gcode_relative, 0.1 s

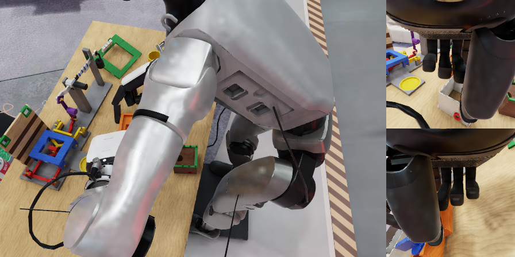R 164 -13 210, -18 78 -60, 98 22 0, 84, tips 9 62 195, -10 204 194, -14 79 131, -32 79 122, -51 87 115. L 128 124 238, -47 -14 -87, -25 97 -2, 97, tips -45 -59 179, -69 -216 175, -50 -79 119, -66 -78 108, -83 -83 96. Camera -54 359 879, 8 -48 -87, -99 -17 0

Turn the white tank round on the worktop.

T1 G91 G1 X0.0 Y0.0 Z0.0 A0.0 B0.0 C0.0 S37.4
T2 G91 G1 X0.0 Y-0.3 Z-1.3 A-0.2 B0.3 C-4.1 S102.9
